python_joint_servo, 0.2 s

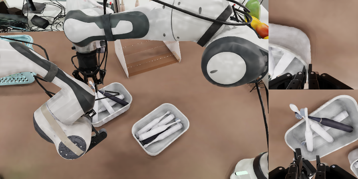R joints 43 52 21 -59 2 98 57, 337 102 170, -38 0 -93, 0 -100 0, 31. L joints -23 28 -49 -139 83 115 4, 266 153 62, 65 18 -73, -52 81 -27, 7. Camera -111 -69 769, 59 -1 -80, -2 -100 0
right.servo_j([0.751, 0.911, 0.361, -1.023, 0.041, 1.711, 1.001])
right.gripper.move(0.031)
left.servo_j([-0.407, 0.494, -0.860, -2.431, 1.456, 2.010, 0.067])
left.gripper.move(0.007)

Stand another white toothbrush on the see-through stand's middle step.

right.servo_j([0.757, 0.915, 0.353, -1.032, 0.039, 1.729, 1.002])
right.gripper.move(0.032)
left.gripper.move(0.000)
